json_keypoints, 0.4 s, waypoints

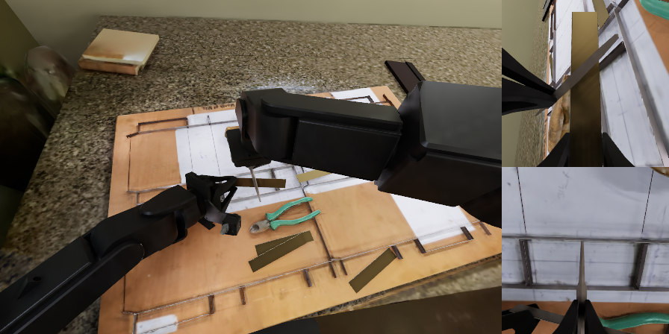R 525 56 107, 5 2 -100, 15 -99 -1, 5. L 490 101 84, 57 -74 -37, -54 1 -84, 23. Camera 284 110 506, 50 -11 -86, -9 -99 8
{"right": {"points": [519.4, 53.7, 227.0, 523.3, 68.3, 107.3, 527.0, 44.0, 107.0]}, "left": {"points": [421.9, 189.4, 128.6, 478.3, 101.3, 66.1, 501.1, 100.7, 102.0]}}

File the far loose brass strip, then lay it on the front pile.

{"right": {"points": [550.6, 53.5, 228.2, 556.3, 64.3, 108.5, 559.1, 44.5, 108.5]}, "left": {"points": [422.0, 188.7, 129.7, 482.1, 100.3, 73.3, 497.5, 99.9, 97.6]}}
